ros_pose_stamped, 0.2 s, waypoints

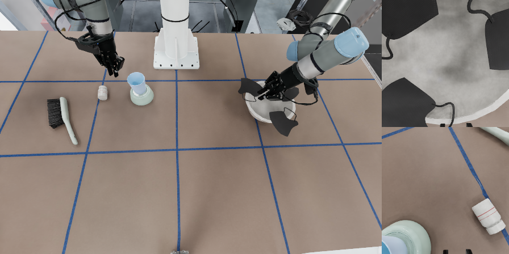R 263 -288 129, 26 -9 -96, -40 -92 -2, 24. L 408 366 141, -8 -41 -91, 98 -18 0, 29. Camera 803 5 703, -41 7 -91, 6 100 5
right_pose: {position: {x: 0.2633, y: -0.2884, z: 0.1288}, orientation: {x: 0.970, y: -0.202, z: 0.136, w: 0.020}}
right_gripper: {position: 0.0244}
left_pose: {position: {x: 0.4075, y: 0.3658, z: 0.1408}, orientation: {x: 0.749, y: 0.626, z: -0.166, w: 0.137}}
left_gripper: {position: 0.0292}

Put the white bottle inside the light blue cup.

right_pose: {position: {x: 0.2193, y: -0.3645, z: 0.1074}, orientation: {x: 0.974, y: -0.006, z: 0.228, w: -0.009}}
right_gripper: {position: 0.0248}
left_pose: {position: {x: 0.4075, y: 0.3657, z: 0.1409}, orientation: {x: 0.749, y: 0.626, z: -0.166, w: 0.137}}
left_gripper: {position: 0.0297}
